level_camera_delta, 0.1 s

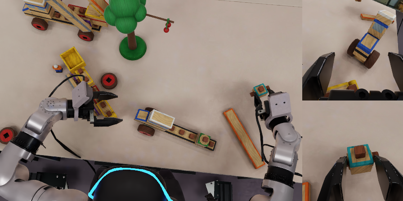R 326 840 254, -13 45 89, 97 -14 22, 34. L -97 800 202, 95 29 10, 19 -27 -94, 72. Camera 917, 0 96 27, 100 0 0

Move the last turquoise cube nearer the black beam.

R473478506512493504466 L484496503498491495501
